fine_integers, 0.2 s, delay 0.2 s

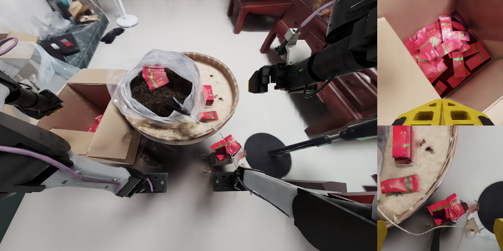R 279 -248 728, 45 2 -89, 3 -100 -1, 94. L 295 559 591, 31 37 -88, 75 -66 -1, 0. Camera 33 12 990, 41 -2 -91, -2 -100 1
27900,-24766,72802,-30381,-375,-7313,9440,29487,55874,59107,-26009,-11734,-6591,0

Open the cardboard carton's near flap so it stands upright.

27900,-24765,72804,-30380,-375,-7315,9440,29648,58399,52922,-25681,-9284,-2899,0
